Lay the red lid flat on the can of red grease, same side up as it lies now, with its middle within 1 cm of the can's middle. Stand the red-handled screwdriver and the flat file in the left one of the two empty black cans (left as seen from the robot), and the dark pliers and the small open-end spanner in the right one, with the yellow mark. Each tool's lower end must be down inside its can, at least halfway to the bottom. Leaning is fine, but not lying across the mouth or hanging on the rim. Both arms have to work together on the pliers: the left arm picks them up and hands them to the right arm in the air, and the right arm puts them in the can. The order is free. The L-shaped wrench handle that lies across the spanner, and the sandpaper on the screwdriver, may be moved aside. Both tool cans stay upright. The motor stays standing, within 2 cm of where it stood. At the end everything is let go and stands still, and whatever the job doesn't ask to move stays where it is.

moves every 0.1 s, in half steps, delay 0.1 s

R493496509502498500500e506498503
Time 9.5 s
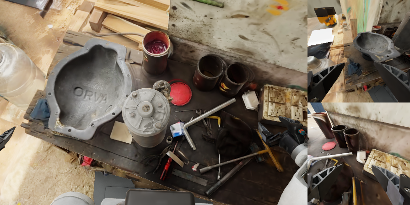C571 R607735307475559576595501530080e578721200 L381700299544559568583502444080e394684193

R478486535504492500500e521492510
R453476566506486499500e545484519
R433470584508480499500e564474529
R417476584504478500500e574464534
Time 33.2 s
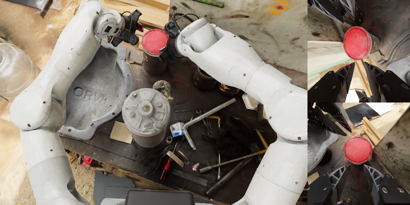C571 R512712370468586540578500562036e575633283 L487713388542585533435553446024e425663295

R504504500 L489498505
R502504500 L491500505
L492500503
L496500502
hold
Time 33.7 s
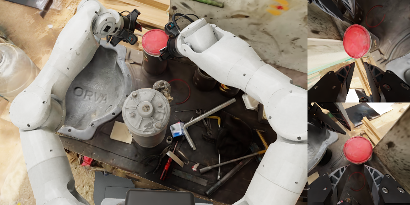C571 R512713370469586540578500562036e575633283 L485712388541585534435553445024e425662295

hold
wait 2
R507508493498502500500e504502500
R522528479496502496500e516506496
R541554457491502493500e531512490
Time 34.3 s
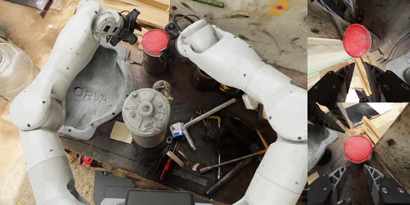C571 R513714369469587539579500562036e576634283 L485712389541585534435553445024e425662295

R558580431487504489500e545518485
R572598407482504488500e556522479
R573606383479502490500e565526472
R572604363477502491500e570530466
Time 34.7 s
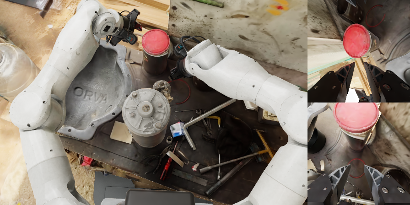C571 R525731353478592531580499560036e585637280 L485712389541585534435553445024e425662295

R564598343477502491500e572534457
R554588328477500493500e571534451
R540574322475500497500e566534448
R526556328478500501500e562532444
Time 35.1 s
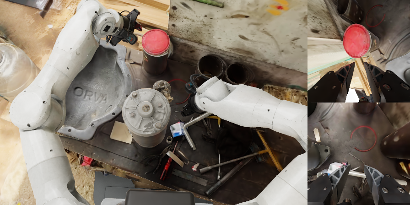C571 R538750321485598516580503560036e598643272 L485712389541585534435553445024e425662295

R513538337482500502500e554530445
R503522357484498504500e544526448
R494510382487498506500e535522456
R494504414492500503500e526518467
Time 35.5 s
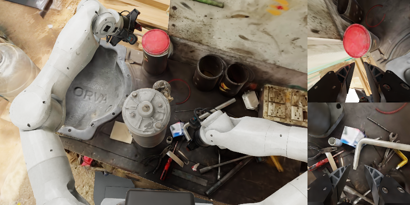C571 R541758289485599503579511560036e608649262 L485712389541585534435553445024e425662295

R496500448e516510478
R495500478e507504491
hold
hold
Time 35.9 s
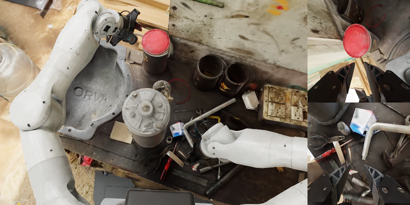C571 R540758280484599500579513560036e610651259 L485712389541585534435553445024e425662295

R498498502
R498498502
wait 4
R493502491500490496500e491504513
R470506465501464488500e473516543
R440508433502438484500e447536577
R409506414505424489500e430556587
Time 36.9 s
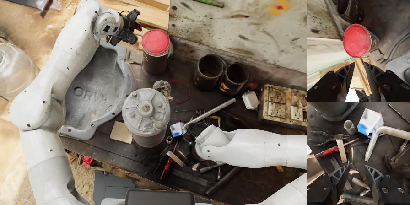C571 R536758277490599501569506572036e607653263 L485712389541585534435553445024e425662295

R402498417508428497500e428564577
R426496434504452502500e446552551
R465500462498478502500e472526521
R490502485498494500500
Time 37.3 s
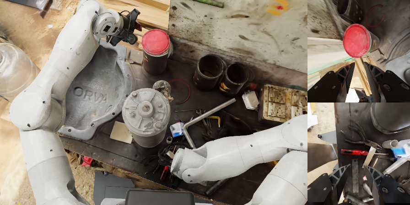C571 R521757265492600503535500594036e596662276 L485712389541585534435553445024e425662295

hold
hold
hold
hold
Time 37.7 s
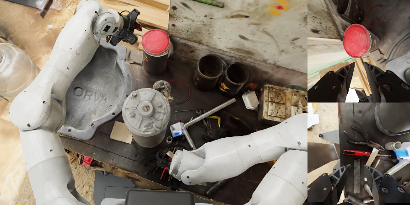C571 R520758264492600503534500594036e595663277 L485712389541585534435553445024e425662295

R504514498
R506524497500500498500
R507530495498500496500e474492521
R505532495498500496500e467484526
R505528505502498496500
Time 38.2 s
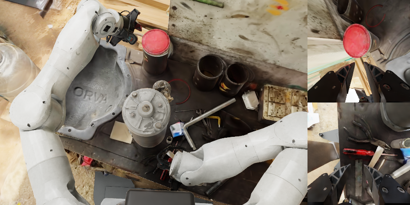C571 R521762263493600501534502594036e593664278 L485712389541585534435553445024e425662295

R504526504500498496500
R504520498
R504516498e480490514
R502512498e480484514
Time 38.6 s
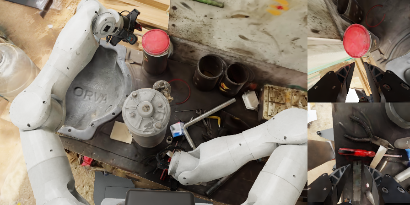C571 R522767263494600501534501594036e590664281 L485712389541585534435553445024e425662295

R501506508
R501504506
R502506504
R502506502
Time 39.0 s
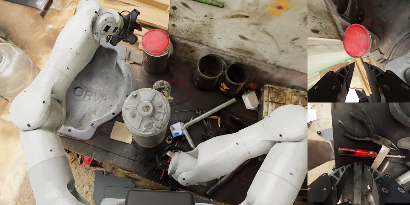C571 R522768263495600501533501594036e587662282 L485712389541585534435553445024e425662295

R502506500e487492508
R502504500500500500465e487490508
R502504500500500498465
R505504495500500498479
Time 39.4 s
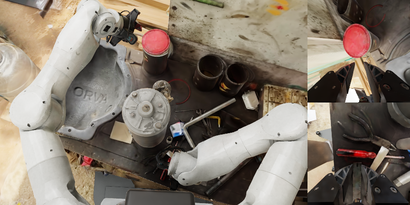C571 R521768264494600502533500594022e586661283 L485712389541585534435553445024e425662295

R504504496498500498479
R504504496498500498479
R505492495
R507480495498500496490
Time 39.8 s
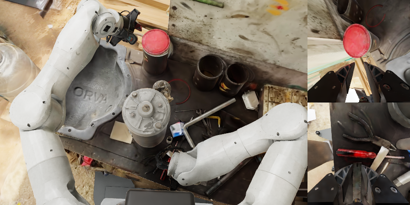C571 R521768263495600501533500594023e586661283 L485712389541585534435553445024e425662295

R506470499500500496490
R503468506500500496490
R505470505500500496490e487460506
R505470507502500496490e485456506
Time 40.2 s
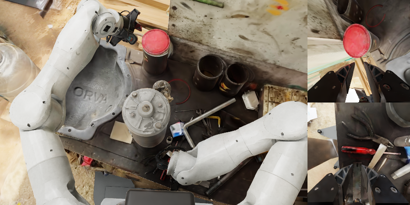C571 R522763262498600499534502594023e586657283 L485712389541585534435553445024e425662295

R505472505
R501484506
R500494504
hold
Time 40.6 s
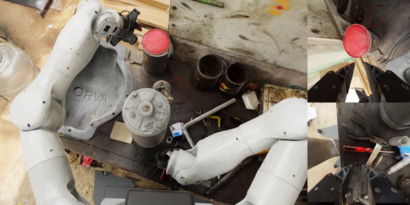C571 R523759263499600500534501594023e584651284 L485712389541585534435553445024e425662295

hold
R507498509502502498490e500492498
R520494532506510499490e511478491
R536490562512520501490e529458474
R549478593521530504490e543442459
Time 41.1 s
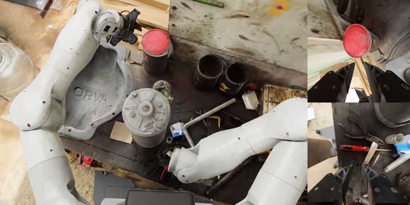C571 R525758266499600502538499592023e586648282 L485712389541585534435553445024e425662295

R560464616527538509490e556432441
R566448629534542514490e563428422
R564430637539546520490e566434408
R558414634539544528490e566444396
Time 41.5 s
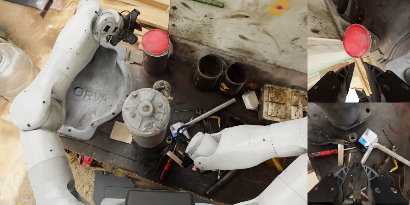C571 R537751288494598521562487577023e597636270 L485712389541585534435553445024e425662295

R549402629542540533490e563460388
R541392622544536535490e557480387
R529386609543530539490e552498393
R517388593541524540490e545512402
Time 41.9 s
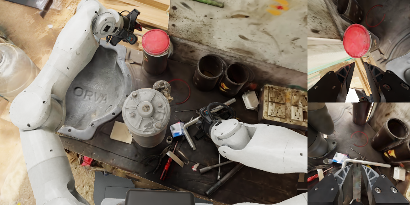C571 R545733311482585549583487554023e608629249 L485712389541585534435553445024e425662295

R511392579538518536490e537522417
R503406558532510531490e527526434
R499426542525508523490e519524454
R499452528516504514490e511516475
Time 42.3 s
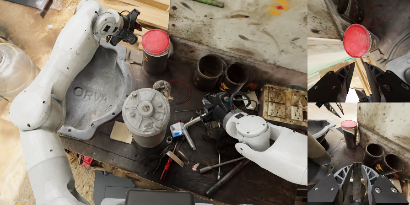C571 R547715324470565570591496542023e615632234 L485712389541585534435553445024e425662295

R499480510507500507490e505508487
R503492506
R502496504
hold
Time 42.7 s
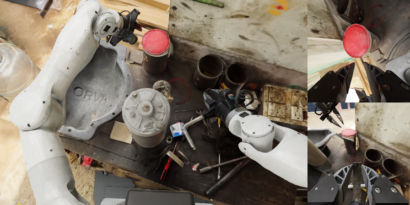C571 R547711327468560573591499542023e616634231 L485712389541585534435553445024e425662295

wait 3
R512496515502506498490e497492508
R538486550509518495490e487480528
R563474589517530490490e474466553
R572466612523540489490e461460581
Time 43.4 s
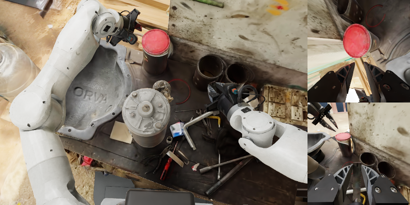C571 R552707335476556580595495532023e614632235 L485712389541585534435553445024e425662295

R556464620525544491490e448468603
R525474614522542497490e437484618
R491490598519538508490e431502619
R468512572514532513490e434518608
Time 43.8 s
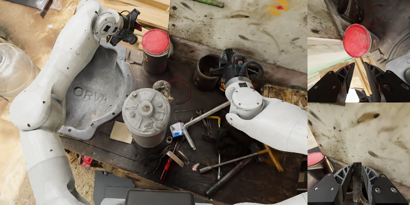C571 R563695360506538592600491497023e605627254 L485712389541585534435553445024e425662295

R459528545508524513490e444526585
R466530520501514510490e462522555
R482522504e483510524
R494508501
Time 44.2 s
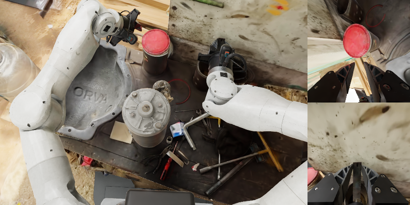C571 R558697369518533593598500481023e595630268 L485712389541585534435553445024e425662295

hold
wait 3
R500516502e497510508
R501554510e495534523
R502600514496500500490e491564539
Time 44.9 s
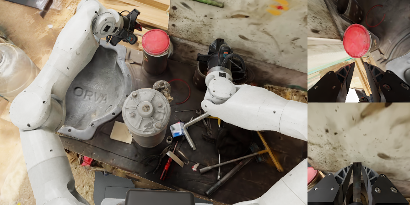C571 R557700370518533593598500481023e594632270 L485712389541585534435553445024e425662295

R501642506492500501490e487588546
R498656496492500501490e485596542
R496646484492500499490e486590532
R496602482492498499490e490562517
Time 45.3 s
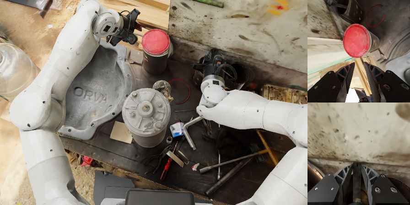C571 R558724372518534592598500480023e592646278 L485712389541585534435553445024e425662295

R497548488e497528506
R498510498
hold
hold
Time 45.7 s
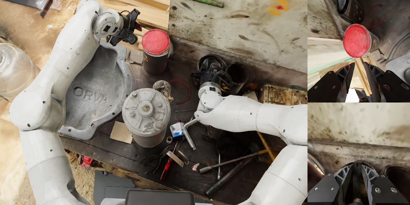C571 R557733370518537591598500481023e591653279 L485712389541585534435553445024e425662295

hold
R500500500500500500514
R500500500500500500511
R500500500500500500508
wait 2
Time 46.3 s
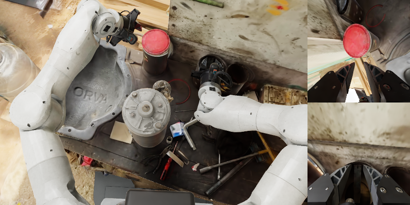C571 R557733370518537591598500481033e591653279 L485712389541585534435553445024e425662295

hold
R499492492
R496484482
R496478480
R498476480
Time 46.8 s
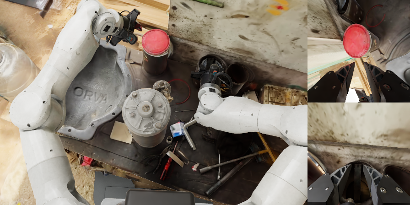C571 R557731368518537591598500481033e592652279 L485712389541585534435553445024e425662295

R498476480
R496476480
R496476482
R499484490
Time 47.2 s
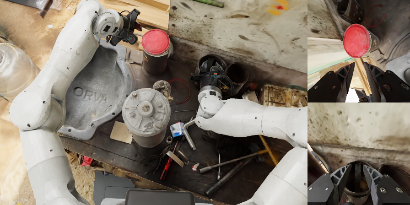C571 R556727364518537591598500481033e594649277 L485712389541585534435553445024e425662295

R502494498
hold
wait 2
R500498496502496498500e504496498
R491494493501480490500e509486489
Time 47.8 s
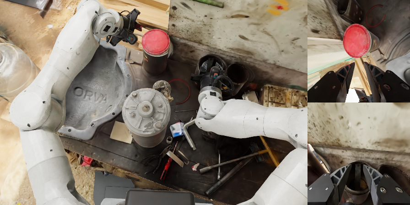C571 R556726363517537591598499482033e595647276 L485712389541585534435553445024e425662295

R480494480500460482500e519472476
R473498461497448476500e526460465
R470512431491438473500e531456454
R468526401485434474500e536454443
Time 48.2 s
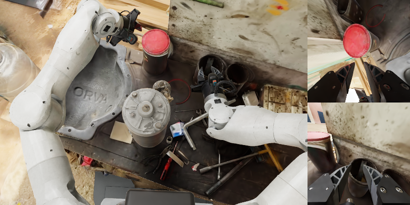C571 R550728356492539592598485515033e598642271 L485712389541585534435553445024e425662295

R473538374479436476500e537458437
R473544354474440481500e533464438
R478542348472448485500e529470438
R482532361475456491500e526478445
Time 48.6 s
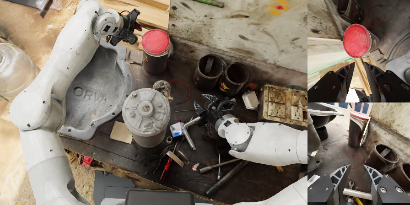C571 R543739326460559570575477562033e605634260 L485712389541585534435553445024e425662295

R485520391481468496500e519486457
R491508437490482497500e511492475
R495500476496494498500e505496489
R498496498
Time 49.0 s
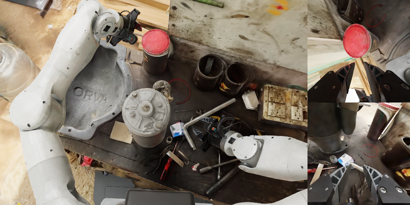C571 R541743307450568553559483579033e608632252 L485712389541585534435553445024e425662295

hold
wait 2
R491502493498494498500e498500504
R469510473495474493500e488496518
R441520446494450483500e474492537
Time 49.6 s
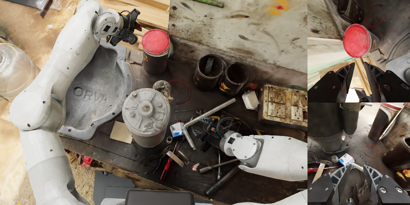C571 R539744305448569550555483582033e607631253 L485712389541585534435553445024e425662295

R430534418489430471500e460490555
R431544391486414463500e446492569
R444548380487406459500e433498578
R461548378488402453500e423506584
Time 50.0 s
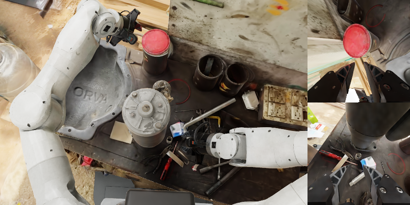C571 R526750288448584515501483599033e599630264 L485712389541585534435553445024e425662295

R477542388494400452500e415516582
R481534410501406456500e409526579
R476524430507416461500e406534571
R466512448510426469500e408538561
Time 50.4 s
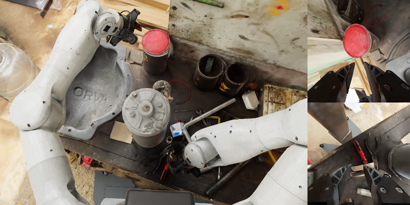C571 R522757270481598490434495575033e583633279 L485712389541585534435553445024e425662295

R457502461514440478500e417540548
R452498469514454486500e430536536
R459496473509468493500e444530525
R471498479504480498500e467518514
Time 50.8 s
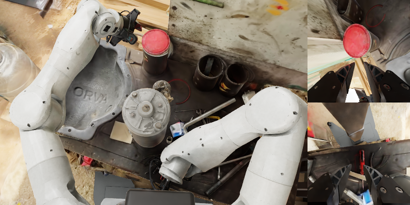C571 R514757264499600497411501545033e568639288 L485712389541585534435553445024e425662295

R487500489502492500500e487508506
R495500495
R498500496
hold
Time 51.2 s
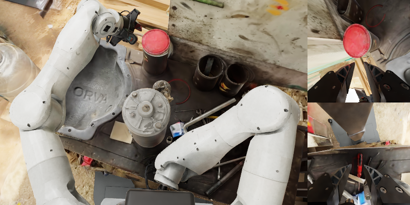C571 R512757263500600499408501540033e564642289 L485712389541585534435553445024e425662295

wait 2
R496512498
R494524501
R496530502
R494530503502502500500
R496526502
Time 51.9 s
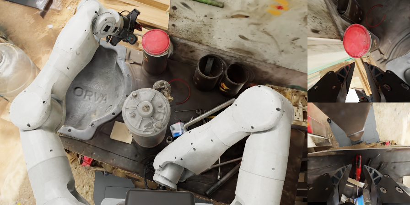C571 R510761263500600499408500540033e563645290 L485712389541585534435553445024e425662295

R500524498
R500526500
R500522500
R502516500
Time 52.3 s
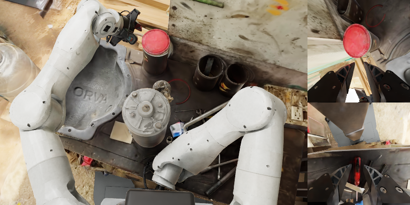C571 R510766263499600500408500540033e561649291 L485712389541585534435553445024e425662295

R502512500
R502510502e488500501
R502506502500500498468e488498501
R502502502500500498468
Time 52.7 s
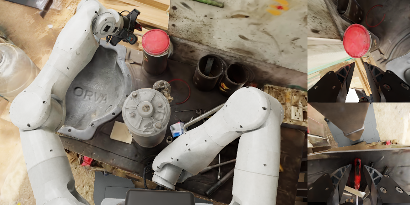C571 R510768263500600500408500540025e559650292 L485712389541585534435553445024e425662295

R500500502500500500483
R500500502500500500485
R500500502500500500485
R500500502500500500485
R498488502
R494478503
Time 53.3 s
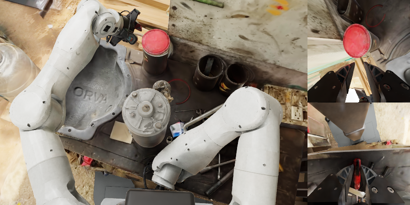C571 R510768263500600500408500540017e559650292 L485712389541585534435553445024e425662295

R492472499
R492470499
R496476500
R496476502
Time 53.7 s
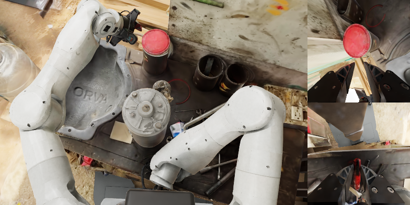C571 R508763263500600499408500540017e559646291 L485712389541585534435553445024e425662295

R494472501
R492470501
R492472501
R494478499
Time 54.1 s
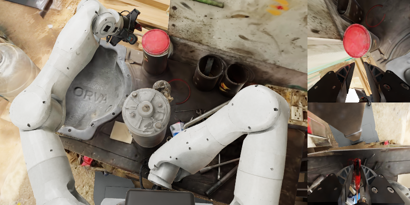C571 R507757264500600500408500540017e560642290 L485712389541585534435553445024e425662295

R498488498e494484497
R502496498e494488499
hold
hold
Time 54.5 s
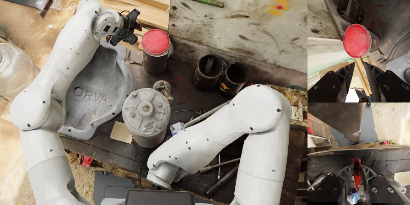C571 R506755264500600500409500540017e560640290 L485712389541585534435553445024e425662295

hold
R507502495498500498490e498496498
R525504493493502495490e500486496
R551504488489506489490e503474492
R573502483484514484490e506460485
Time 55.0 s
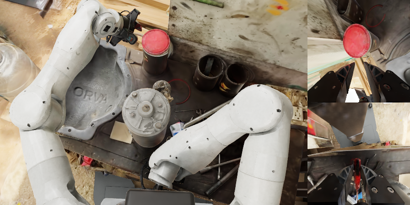C571 R510756262503600495409504541017e560638289 L485712389541585534435553445024e425662295

R586498480480522482490e508450479
R590488479476530483490e511440473
R588478480476540487490e512430464
R573470485479550492490e513426456
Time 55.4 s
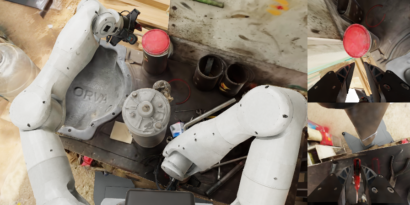C571 R528755255512596475420524555017e561628284 L485712389541585534435553445024e425662295

R554460494482560498490e514424448
R528454513491570507490e515422440
R507450539500578516490e514424432
R490444570509584523490e515428424
